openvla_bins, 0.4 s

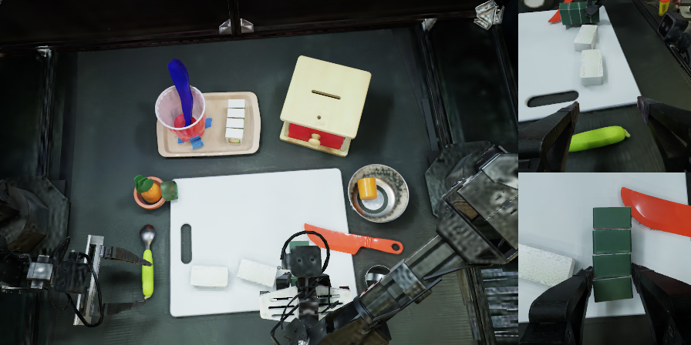R 78 195 812, 1 -28 96, 100 -5 -3, 36. L -213 203 793, 94 16 31, -6 95 -32, 60. Camera 882, -1 -31 -95

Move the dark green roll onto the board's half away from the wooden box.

128 130 132 128 128 128 107 128 128 128 128 128 128 253
